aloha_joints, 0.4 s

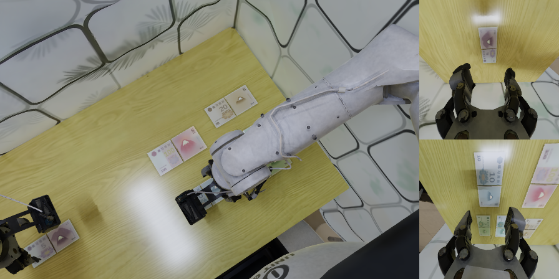R joints 0 -63 -25 -110 -19 0 61, 283 -35 77, 1 14 -99, 100 1 1, 75. L joints -28 -31 51 -91 42 -50 -28, 395 404 136, -1 0 -100, -100 0 1, 67. Camera 224 33 912, 20 -12 -97, -53 -85 0
[-0.489, -0.534, 0.895, -1.583, 0.735, -0.877, -0.486, 0.56, -0.003, -1.108, -0.428, -1.917, -0.332, -0.004, 1.071, 0.63]

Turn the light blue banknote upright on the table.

[-0.591, -0.546, 0.995, -1.591, 0.734, -0.882, -0.441, 0.57, 0.130, -0.505, -0.498, -2.159, -0.485, -0.350, 0.827, 0.63]
